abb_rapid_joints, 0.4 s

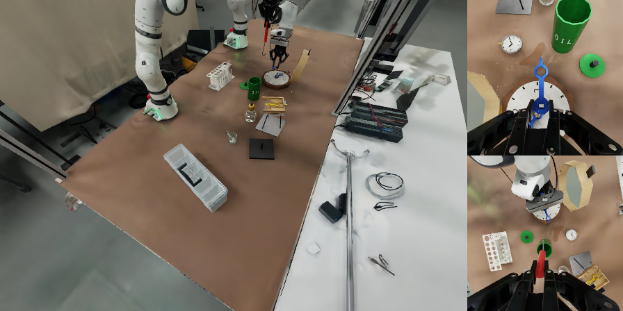R joints 42 22 5 -65 -2 87 -28, 449 -34 434, -1 0 -100, 97 -23 -1, 16. L joints -13 21 -24 -122 -17 152 66, 488 126 135, 1 -35 -94, -100 -6 1, 30. Camera 852 -1125 857, -29 49 -82, 88 48 -2
T_ROB_R: MoveAbsJ [42.1,21.7,5.4,-65.0,-1.9,86.9,-28.2], vmax, fine, tool0;
T_ROB_R: g_MoveTo 16.3;
T_ROB_L: MoveAbsJ [-13.0,20.6,-24.0,-122.1,-16.7,151.7,66.4], vmax, fine, tool0;
T_ROB_L: g_MoveTo 29.9;

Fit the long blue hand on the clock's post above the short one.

T_ROB_R: g_MoveTo 0.0;
T_ROB_L: MoveAbsJ [-27.1,26.0,-10.5,-111.8,6.2,137.3,41.0], vmax, fine, tool0;
T_ROB_L: g_MoveTo 0.4;
